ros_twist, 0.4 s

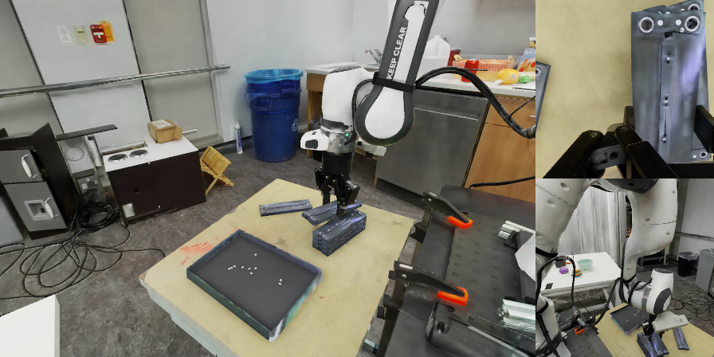R 418 -103 -23, 0 2 -100, -91 41 1, 53. Camera 180 489 398, 54 -70 -47, -81 -59 -4

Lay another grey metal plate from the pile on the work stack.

twist: {linear: {x: -0.020, y: 0.001, z: -0.047}, angular: {x: -0.01, y: 0.01, z: 0.17}}
gripper: {position: 0.013}
